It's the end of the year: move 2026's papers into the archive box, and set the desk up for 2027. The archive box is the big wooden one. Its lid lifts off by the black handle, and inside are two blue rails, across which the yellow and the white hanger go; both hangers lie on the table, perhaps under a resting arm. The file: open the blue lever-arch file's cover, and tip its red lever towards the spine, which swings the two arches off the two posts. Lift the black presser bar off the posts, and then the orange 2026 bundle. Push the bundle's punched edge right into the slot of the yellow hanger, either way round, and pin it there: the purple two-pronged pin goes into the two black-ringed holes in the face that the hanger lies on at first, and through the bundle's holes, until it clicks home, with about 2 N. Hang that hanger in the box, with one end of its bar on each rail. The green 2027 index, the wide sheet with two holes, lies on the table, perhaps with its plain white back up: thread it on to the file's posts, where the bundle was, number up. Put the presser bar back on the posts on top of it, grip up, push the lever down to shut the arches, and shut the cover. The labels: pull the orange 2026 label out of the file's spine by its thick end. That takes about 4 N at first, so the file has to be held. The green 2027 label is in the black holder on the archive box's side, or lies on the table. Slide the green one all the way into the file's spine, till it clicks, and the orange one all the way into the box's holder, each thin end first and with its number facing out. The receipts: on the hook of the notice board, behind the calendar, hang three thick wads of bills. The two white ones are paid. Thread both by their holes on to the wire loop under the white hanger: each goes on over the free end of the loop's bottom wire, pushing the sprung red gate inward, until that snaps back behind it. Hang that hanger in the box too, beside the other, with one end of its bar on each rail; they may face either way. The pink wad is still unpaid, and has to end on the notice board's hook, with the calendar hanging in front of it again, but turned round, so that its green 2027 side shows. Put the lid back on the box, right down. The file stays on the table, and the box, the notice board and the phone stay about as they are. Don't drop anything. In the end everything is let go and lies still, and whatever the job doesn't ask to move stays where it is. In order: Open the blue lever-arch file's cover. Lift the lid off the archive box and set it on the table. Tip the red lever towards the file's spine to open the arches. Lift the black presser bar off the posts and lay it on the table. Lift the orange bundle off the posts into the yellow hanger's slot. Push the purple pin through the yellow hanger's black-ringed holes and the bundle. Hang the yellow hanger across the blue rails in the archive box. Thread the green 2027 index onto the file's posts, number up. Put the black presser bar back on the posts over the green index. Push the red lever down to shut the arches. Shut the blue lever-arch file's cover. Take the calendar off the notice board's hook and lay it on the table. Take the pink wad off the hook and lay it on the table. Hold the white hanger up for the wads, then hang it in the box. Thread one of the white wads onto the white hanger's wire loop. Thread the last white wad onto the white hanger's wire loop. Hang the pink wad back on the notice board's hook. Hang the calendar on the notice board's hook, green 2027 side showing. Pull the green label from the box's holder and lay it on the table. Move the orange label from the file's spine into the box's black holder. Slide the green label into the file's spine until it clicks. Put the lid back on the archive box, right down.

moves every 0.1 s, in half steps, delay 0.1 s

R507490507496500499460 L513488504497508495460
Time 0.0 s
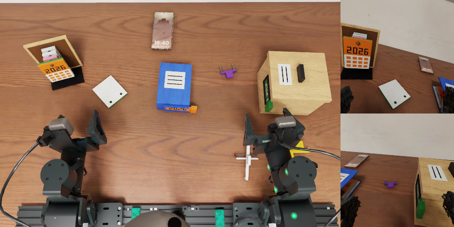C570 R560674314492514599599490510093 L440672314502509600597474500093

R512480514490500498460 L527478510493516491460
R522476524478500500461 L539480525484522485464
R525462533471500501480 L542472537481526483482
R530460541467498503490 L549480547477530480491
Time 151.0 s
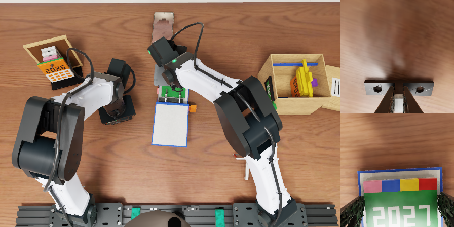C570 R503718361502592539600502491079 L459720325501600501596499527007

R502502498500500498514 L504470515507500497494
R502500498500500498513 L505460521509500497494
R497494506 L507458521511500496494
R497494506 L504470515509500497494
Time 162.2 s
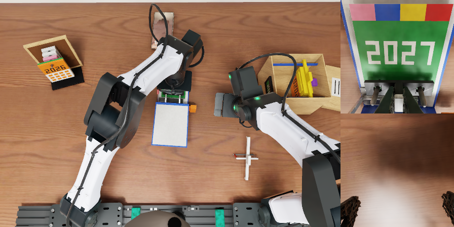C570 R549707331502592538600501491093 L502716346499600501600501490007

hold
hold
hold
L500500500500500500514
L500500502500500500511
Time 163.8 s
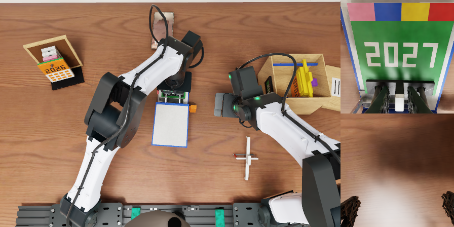C570 R549707331502592538600501491093 L502717346499600501600502490018

L511378518512500490500
L506368513522502489512
L499366508534504489512
L490384500544506491507
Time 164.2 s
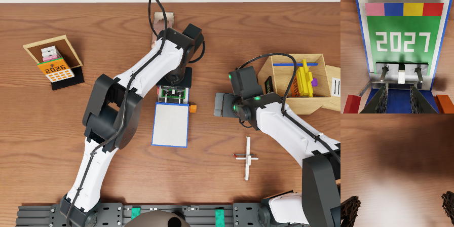C570 R549707331502592538600501491093 L501707345499600502600502490026

L479416490549508496500
L469450481547506500500
L460470475544504503500
L452476472546502504500
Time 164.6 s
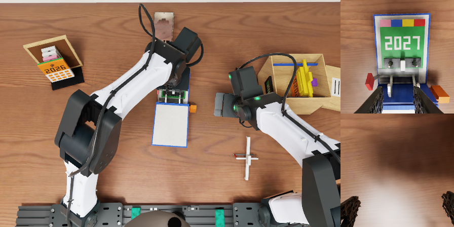C570 R549707331502592538600501491093 L500699344504597526599499488030

L450476469548502502500
L443472462549500500500
L443472462544498501500
L456470474532498503500
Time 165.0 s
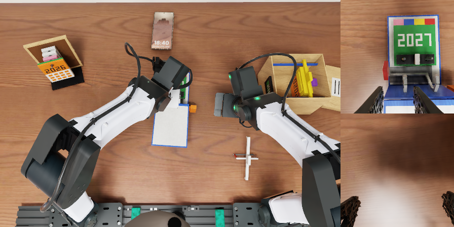C570 R549707331502592538600501491093 L493700338506588548599500487030

L471482491517498505500
L485492506509498506500
L492488513506498501500
L493484519506498499500
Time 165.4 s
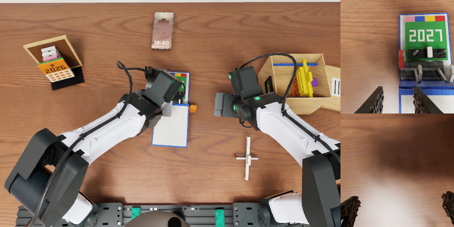C570 R549707331502592538600501491093 L488700335504584554599502489030

L498486524507498497500
L504490527507498497500
L502492527507498497500
L504490527507498497500
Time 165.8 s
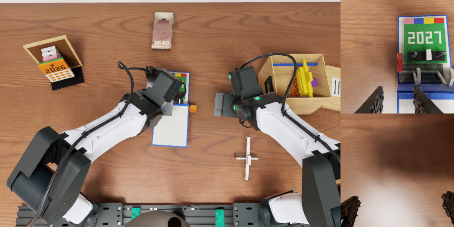C570 R549707331502592538600501491093 L489701336504584555599502489030

L504488527507498495500
L504492527507498497500
L502490525507498497500
L500486522505498497500
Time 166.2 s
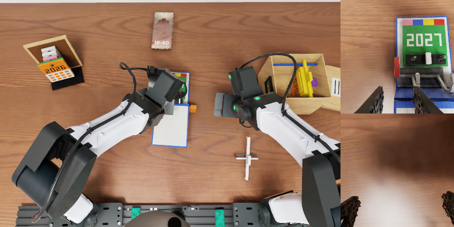C570 R549707331502592538600501491093 L490703338505583555599502489030

L499480520507498497500
L499478520507498497500
L499478520507498497500
L499478518507498497500
L501478518505500497500
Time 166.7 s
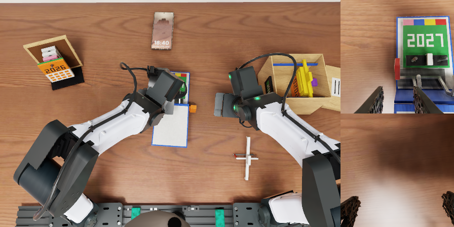C570 R549707331502592538600501491093 L490704338504583555599502489030

L504480515
L504484511
L504492503
L502492500
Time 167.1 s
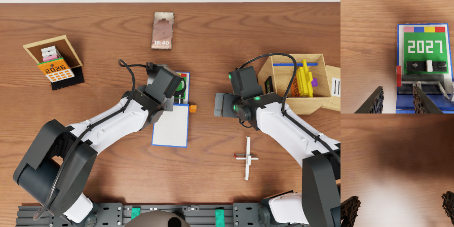C570 R549707331502592538600501491093 L490702340505582557599501490030

L502494500
L502494500
L502494500
L502494500
L500496498
hold
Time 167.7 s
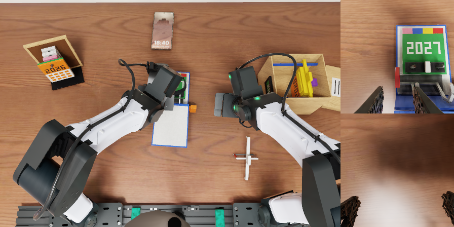C570 R549707331502592538600501491093 L490701341506582557599501489030

hold
hold
hold
hold
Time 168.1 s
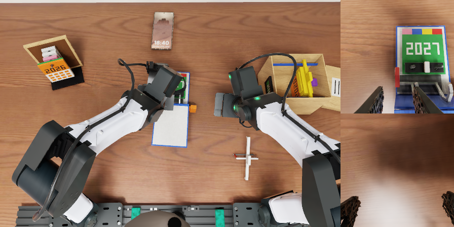C570 R549707331502592538600501491093 L490701341506582557599500489030

hold
L499516506500498498500
L500530514
L502532523502498498500
L501540520500500502500
L500540512
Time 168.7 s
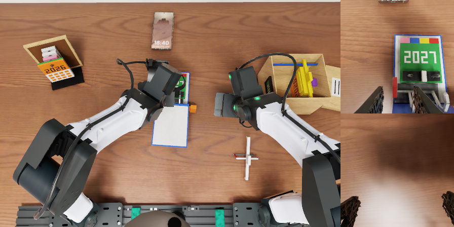C570 R549707331502592538600501491093 L491700344508579560599497490030

L502532512497500504500
L503526517500500502500
L503522517
L501524508
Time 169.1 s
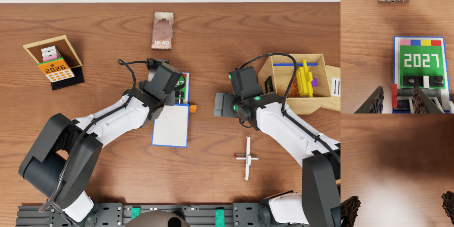C570 R549707331502592538600501491093 L491703346508579561600497490030

L498528500495502503500
L495534493493502505500
L492538489491500507500
L488542486490500509500
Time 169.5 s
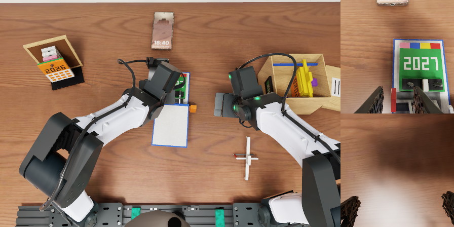C570 R549707331502592538600501491093 L492702347509578562599497490030

L488542488491500507500
L488542488491500507500
L488542486491500507500
L490542486491500507500
L490542486491500507500
L490536486493500507500
L493522491495500503500
L498508498
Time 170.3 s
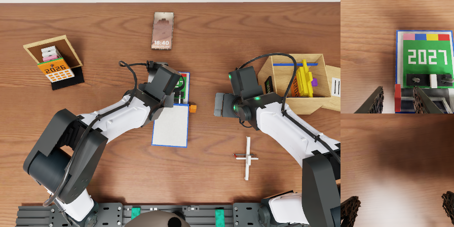C570 R549707331502592538600501491093 L490707345506581559600499490030

hold
hold
L500500500500500502470
L500500500500500500470
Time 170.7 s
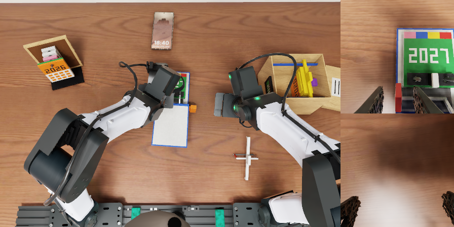C570 R549707331502592538600501491093 L490708345506581558600499490020

L500500500500500500491
L500500500500500500495
L500498500500500500495
L500500500500500500495
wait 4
L504494511488500502495
L509490522473500502495
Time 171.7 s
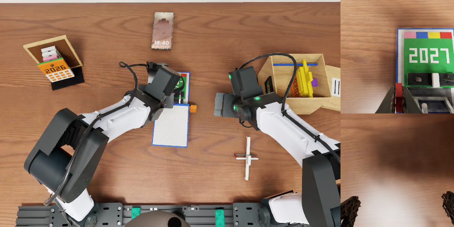C570 R549707331502592538600501491093 L490708345506581558600499491006

L511490530465500500495
L511494532464502498495
L509496530464502498495
L511496530466502498495
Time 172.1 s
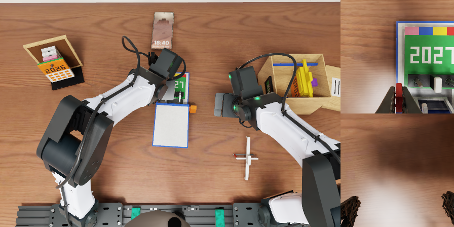C570 R549707331502592538600501491093 L490709347503593538600500491006

L511496530466502498495
L511498530466502498495
L508500524472502499495
L507502517478502498495
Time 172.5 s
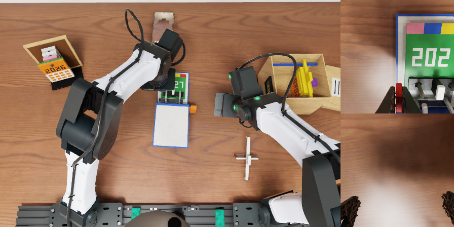C570 R549707331502592538600501491093 L490711349501599514600500492006

L506504511482502499495
L503506509480502499495
L503504507486502500495
L505502509494502499495
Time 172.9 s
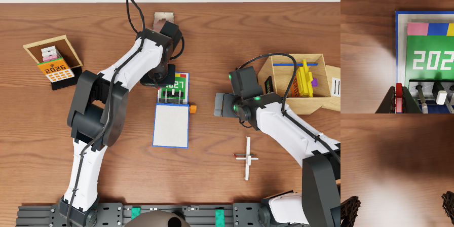C570 R549707331502592538600501491093 L490712350500600502600500492006

L507502509
L507502509
L505502507
L505502505
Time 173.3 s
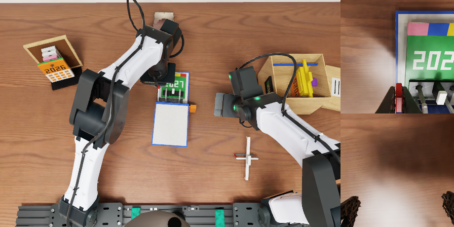C570 R549707331502592538600501491093 L490712351501600501600500491006

L505502505
L505502505
L504504503
hold
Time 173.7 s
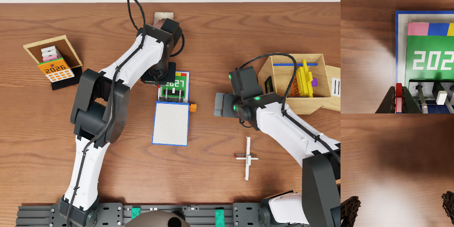C570 R549707331502592538600501491093 L491712351501600500600499491006

hold
L502502500500500498521
L500502500500500500521
L500500498500500500515
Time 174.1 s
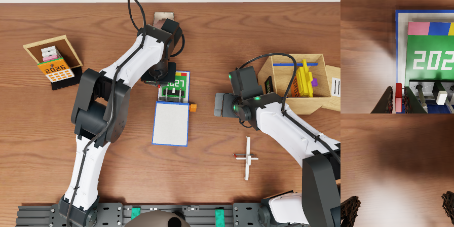C570 R549707331502592538600501491093 L491713351500600500600500491018

L500492500
L502490502
L500490500
L500490500
L500490500
L500492500
L500492500
L500492500
L500492500
L500492500
L500492500
L500494500
hold
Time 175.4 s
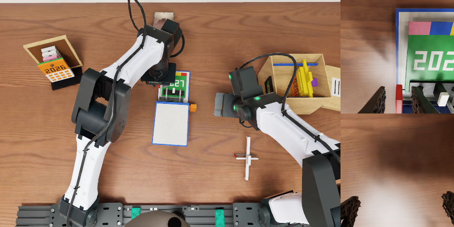C570 R549707331502592538600501491093 L491713351500600500600500491026

hold
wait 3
L502476502504500499500
L502452502507500497500
L503448505507500497500
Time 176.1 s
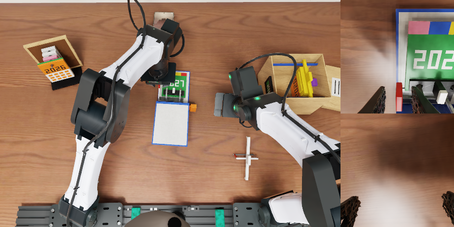C570 R549707331502592538600501491093 L491712351501600500600499491026

L505458507505500497500
L507448509
L508426511
L504424499514512488474
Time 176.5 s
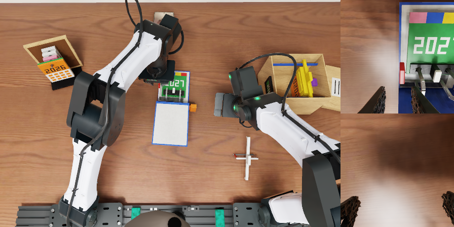C570 R549707331502592538600501491093 L490705349500600499600500491026

L499436484519524481474
L490458462520536477493
L487480457516542476500
L483502455514546476500
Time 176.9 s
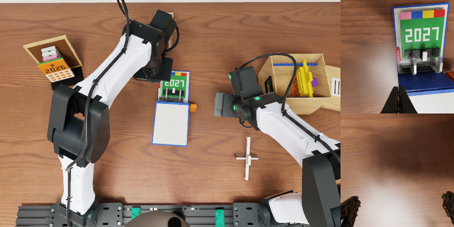C570 R549707331502592538600501491093 L489694345510599510598492481000

L483512457514548476500
L483514455516548476500
L485514455518550477500
L485516455518550475500
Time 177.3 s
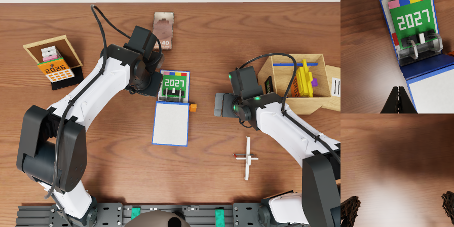C570 R549707331502592538600501491093 L485695338524595517590484460000

L487520455518550475500
L487522455518550475500
L489522454518552475500
L489522454519552473500
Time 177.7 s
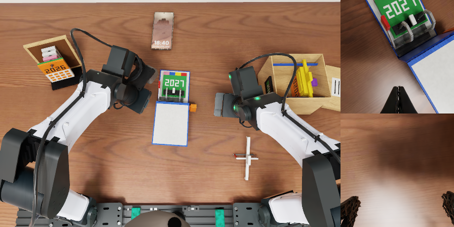C570 R549707331502592538600501491093 L481698331540589521578479441000

L491522454521554471500
L493522454521554471500
L496520453523554469500
L498524451521554469500
